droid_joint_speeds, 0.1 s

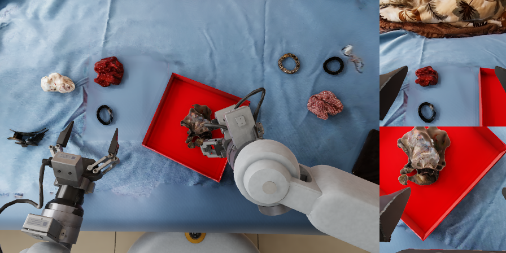R joints -17 48 -42 116 115 -41 73, 417 -78 133, 35 10 -93, 36 -93 3, 98. L joints 100 -71 -30 -129 -12 12 -1, 415 214 224, 95 -15 -27, -16 -99 -1, 98. Camera 293 -7 856, 19 2 -98, 1 -100 -2

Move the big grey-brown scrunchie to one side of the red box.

[0.46, 0.25, -0.53, -0.21, 0.24, 0.31, -0.07, 0.00, 0.00, 0.00, 0.00, 0.00, 0.00, 0.00, 0.00, 0.00]
